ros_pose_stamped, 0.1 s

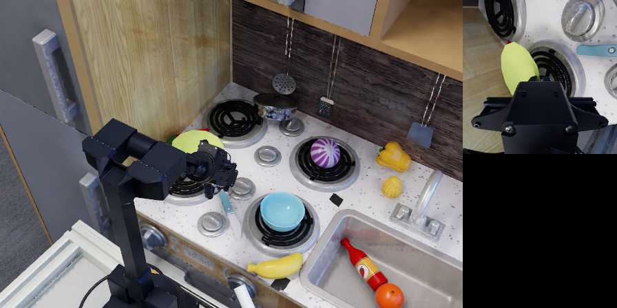R 266 105 73, 41 55 -72, -53 -50 -68, 4. Camera -228 -323 874, 52 38 -76, 59 -81 0
pose: {position: {x: 0.2664, y: 0.1048, z: 0.0734}, orientation: {x: -0.860, y: 0.349, z: -0.094, w: 0.359}}
gripper: {position: 0.0037}

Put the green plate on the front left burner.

pose: {position: {x: 0.2448, y: 0.1132, z: 0.0663}, orientation: {x: -0.866, y: 0.339, z: -0.111, w: 0.352}}
gripper: {position: 0.0000}
